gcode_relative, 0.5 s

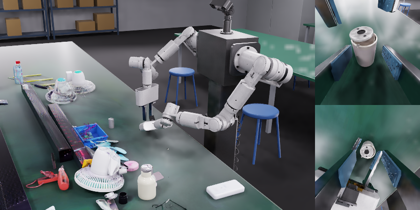R 365 -202 84, 0 -1 -100, -86 -50 1, 43. L 363 -196 22, 0 -89 -45, -100 0 0, 51. Camera 991 1675 880, -32 -88 -34, -94 34 0

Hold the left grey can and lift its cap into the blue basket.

T1 G91 G1 X0.0 Y0.0 Z0.0 A0.0 B0.0 C0.0 S41.5
T2 G91 G1 X0.0 Y-0.1 Z-0.7 A0.0 B0.0 C0.0 S29.8
